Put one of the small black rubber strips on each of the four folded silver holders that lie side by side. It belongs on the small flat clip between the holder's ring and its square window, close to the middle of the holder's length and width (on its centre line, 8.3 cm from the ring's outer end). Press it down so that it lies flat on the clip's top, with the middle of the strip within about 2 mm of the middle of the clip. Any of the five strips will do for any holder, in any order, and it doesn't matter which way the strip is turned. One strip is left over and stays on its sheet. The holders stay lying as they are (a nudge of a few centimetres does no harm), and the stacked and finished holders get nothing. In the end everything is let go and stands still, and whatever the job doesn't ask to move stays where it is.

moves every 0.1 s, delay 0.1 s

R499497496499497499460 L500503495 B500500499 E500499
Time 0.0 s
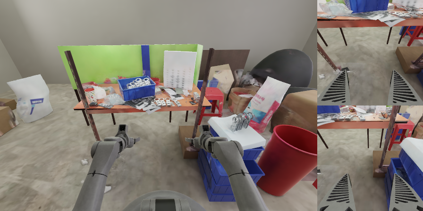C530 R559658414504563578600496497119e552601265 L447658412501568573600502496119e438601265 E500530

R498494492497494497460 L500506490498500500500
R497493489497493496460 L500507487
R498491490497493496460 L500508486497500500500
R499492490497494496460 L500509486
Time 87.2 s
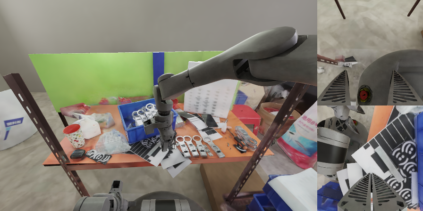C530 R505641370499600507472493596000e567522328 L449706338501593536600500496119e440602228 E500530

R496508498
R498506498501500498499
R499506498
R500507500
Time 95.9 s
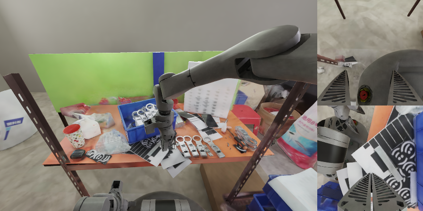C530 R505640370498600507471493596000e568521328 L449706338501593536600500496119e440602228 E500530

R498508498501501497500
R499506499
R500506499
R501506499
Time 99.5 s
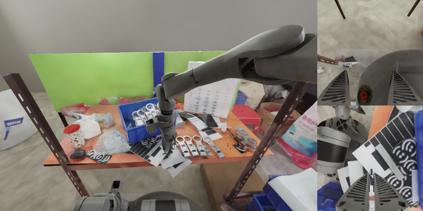C530 R507640370497600506472493596011e571521328 L449706338501593536600500496119e440602228 E500530

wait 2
R505500499500497500500
R510501498500495500500
R513502498500494500500
R510502498499495500500
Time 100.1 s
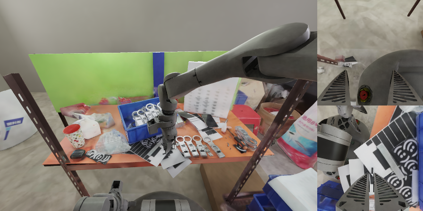C530 R509640370496600506468493594011e573520328 L449706338501593536600500496119e440602228 E500530

R509502499499496500500
R508502499
R507502498500498499500
R507502498500497499500
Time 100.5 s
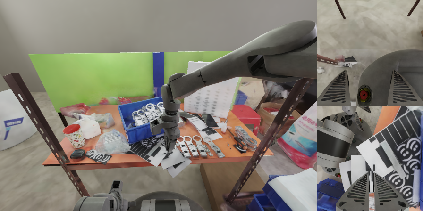C530 R512640369495600505464493593011e576519327 L449706338501593536600500496119e440602228 E500530

R507502499500497499500
R507501499500497500500
R505501498
R503501499
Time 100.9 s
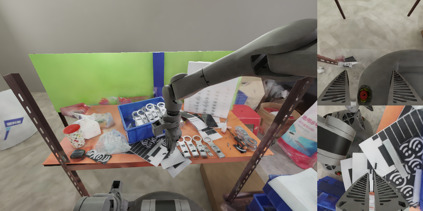C530 R514640369495600505460493592011e577518327 L449706338501593536600500496119e440602228 E500530

R502501500
R502502500
R502502500
R502502500
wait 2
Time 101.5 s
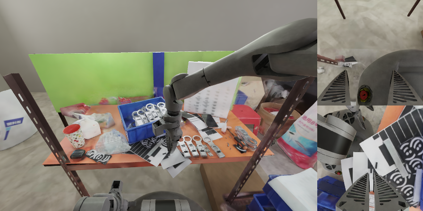C530 R514641369495600505460493591011e577518327 L449706338501593536600500496119e440602228 E500530

hold
R500505500501500497500
R500508500502501496500
R500509501502501495500
R501508500501501496500
R500507499
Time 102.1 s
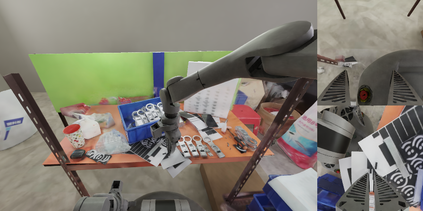C530 R514643369500600508460493591011e574519328 L449706338501593536600500496119e440602228 E500530

R501506499500501498500
R501506500501501498500
R501504500
R501504499
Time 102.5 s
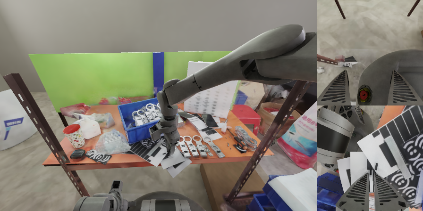C530 R514645369502600509460493591011e572521328 L449706338501593536600500496119e440602228 E500530

R501504499
R501503500
hold
hold
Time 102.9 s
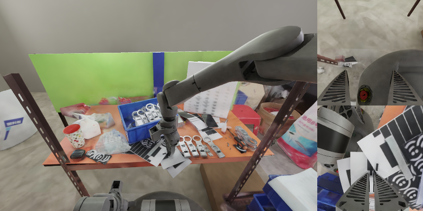C530 R514646369502600509460493591011e572521328 L449706338501593536600500496119e440602228 E500530

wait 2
R501501500
R501502500
R500502500
R500502500
hold
R500502500
R500502500500500500488
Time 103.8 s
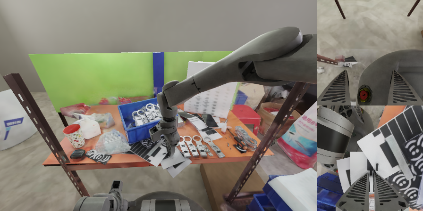C530 R514646369503600509460493592012e572521328 L449706338501593536600500496119e440602228 E500530

R500502500500500500488
R499501501
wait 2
R499495501
R499489501
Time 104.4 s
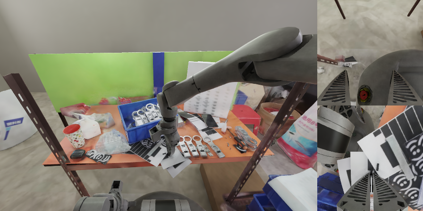C530 R515646369503600508460494592004e572521328 L449706338501593536600500496119e440602228 E500530

R499482501498500504496
R498477500496500507496
R497484501497500506496
R496492501499500503496
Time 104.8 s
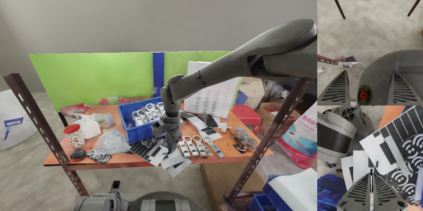C530 R515640369498600506461494592004e576518327 L449706338501593536600500496119e440602228 E500530

R496497499
R495497499
R495498499
R495498499
R497498499
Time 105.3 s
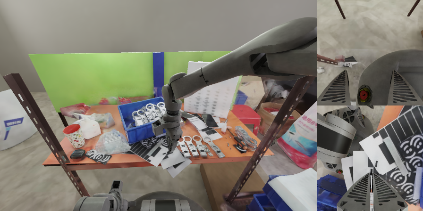C530 R515640369498600505461494592004e577518327 L449706338501593536600500496119e440602228 E500530

R498499499
R499500499
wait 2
R528500515500507500496e514499497
R593501542500522500496e544496489
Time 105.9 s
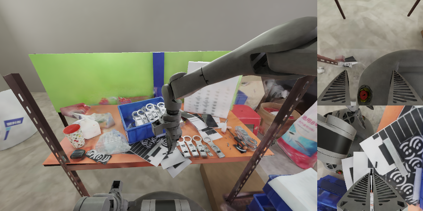C530 R517639370497600505463494593004e581517326 L449706338501593536600500496119e440602228 E500530

R649501555500533500496e565495478
R600497536501522500496e543497484
R563496518501514501496e527498487
R531499507500507501496e514499493
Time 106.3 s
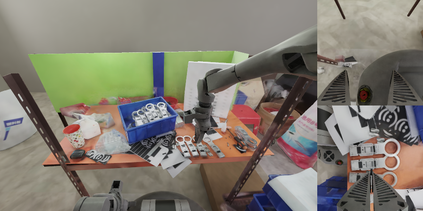C530 R556639385498600506494494600004e595516321 L449706338501593536600500496119e440602228 E500530

R519500504500504499496
R502500500
R502501500
R503501500
R503501500
R503501500
R502501500
R502501500
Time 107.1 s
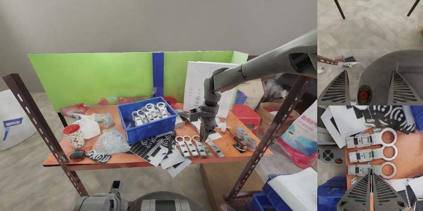C530 R561639386499600506497494600004e598516320 L449706338501593536600500496119e440602228 E500530

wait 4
R501505501501501501496
R501509501
R501509500
R500508500
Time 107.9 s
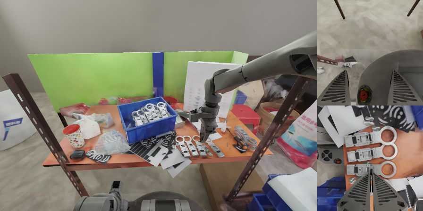C530 R562641386498600507498493600004e598517320 L449706338501593536600500496119e440602228 E500530

R499507501
R498507501
R497507501
R497507501
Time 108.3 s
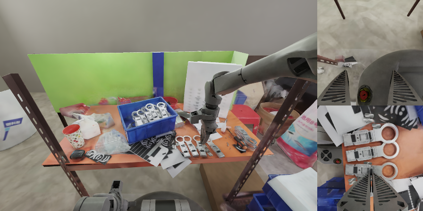C530 R562643386499600507498493600004e598518320 L449706338501593536600500496119e440602228 E500530

R497505501
R497504501
R497504501
R497503501
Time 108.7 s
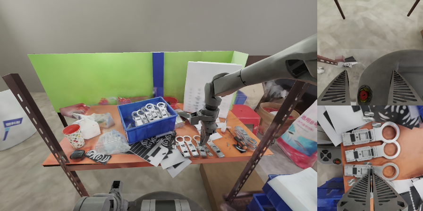C530 R562645386499600507499493600004e597519320 L449706338501593536600500496119e440602228 E500530

R497502501
R497501501
R497501501
R497501501
R497501501
R498501501
R498501501
R498501500
R498501500
R498500500
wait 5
R498500500500500500514
R498500500500500500509
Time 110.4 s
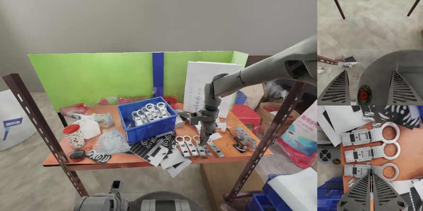C530 R562645386498600507498493600005e597520320 L449706338501593536600500496119e440602228 E500530

R499500500500500500506
hold
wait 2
R500495499
R500489499
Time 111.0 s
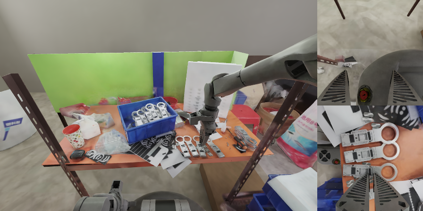C530 R561645387498600507498493600012e597519320 L449706338501593536600500496119e440602228 E500530

R501491500500500500488
R501496500500501500488
R502499499
hold
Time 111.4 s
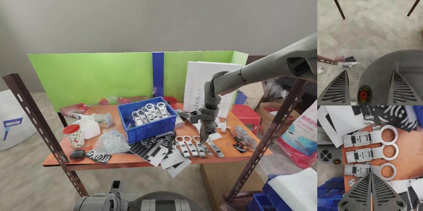C530 R561643386498600507498493600000e598518320 L449706338501593536600500496119e440602228 E500530

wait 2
R498501500
R496504500
R494505500
R494505501
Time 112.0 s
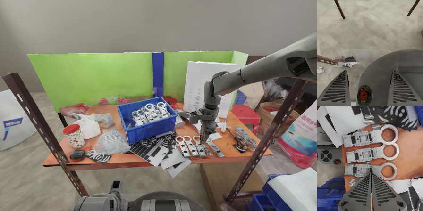C530 R561643386499600507499493600000e597518320 L449706338501593536600500496119e440602228 E500530

R493504501
R494503501
R496503501
R497504501
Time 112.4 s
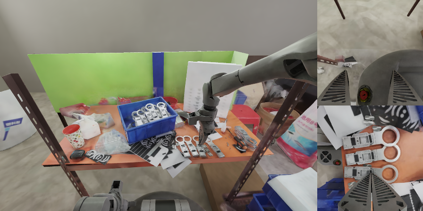C530 R560645386499600507499493600000e596519320 L449706338501593536600500496119e440602228 E500530

R497503501
R497502501
R497501501
R497501501
R497501501
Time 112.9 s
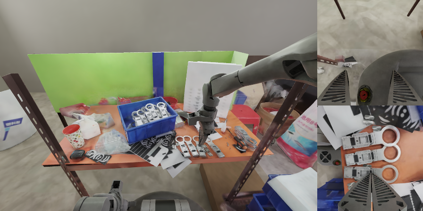C530 R560645386499600507499493600000e596520321 L449706338501593536600500496119e440602228 E500530

R498501500
hold
hold
hold
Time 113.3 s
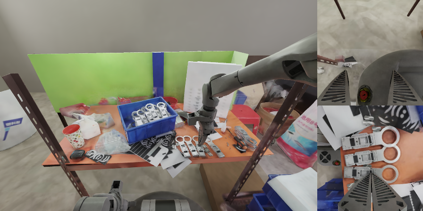C530 R559645386498600507498493600000e596520321 L449706338501593536600500496119e440602228 E500530

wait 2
R500495500
R500489500
R501484501500500500514
R502483502500500500513
R503489502500500500511
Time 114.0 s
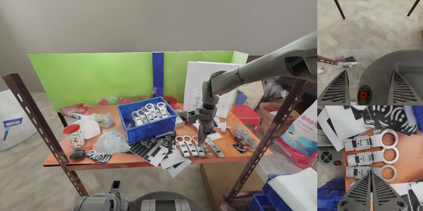C530 R558641386498600507498493600010e597518320 L449706338501593536600500496119e440602228 E500530

R503495501
R502498500
R503499501
R503499501
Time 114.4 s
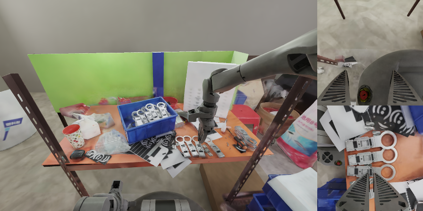C530 R558640386498600507498493600011e597516320 L449706338501593536600500496119e440602228 E500530

R503499501
R503499501
R502500500
hold
hold
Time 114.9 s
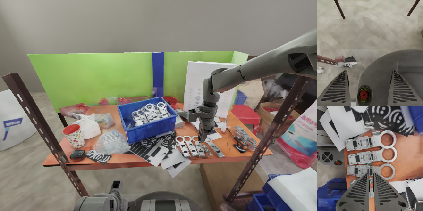C530 R559640386498600507498493600011e597516320 L449706338501593536600500496119e440602228 E500530

R497501502e497502502
R485501505501503500500e492505505
R468503508503506501500e485511509
R455505507503508501500e479515511
R449507500502510501500e474520512
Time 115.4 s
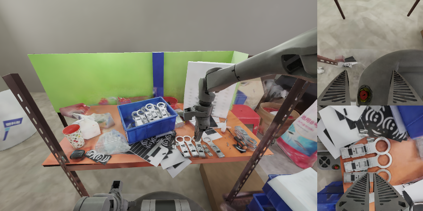C530 R551639389498599510504490599011e593519322 L449706338501593536600500496119e440602228 E500530

R446507493501511501500e471522511
R448508483499511500500e469524510
R452508475497511499500e468524508
R458507469496510499500e470523506
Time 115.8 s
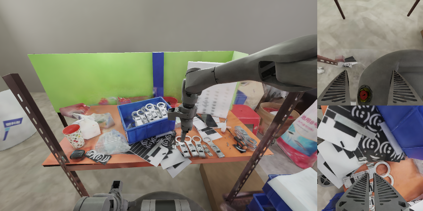C530 R530640387498599512519488597011e582526326 L449706338501593536600500496119e440602228 E500530

R466506468495508499500e475520504
R476504471495505499500e480516502
R485503480497503499500e487510501
R493503490e493505501
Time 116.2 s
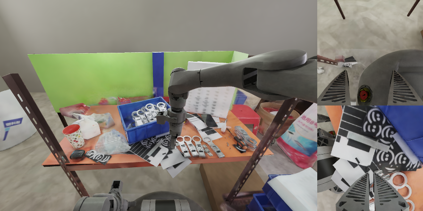C530 R518641378500600508529493595011e574533327 L449706338501593536600500496119e440602228 E500530

R496502495
R497500498
R497500498
R497500498
R497500498
R497500498
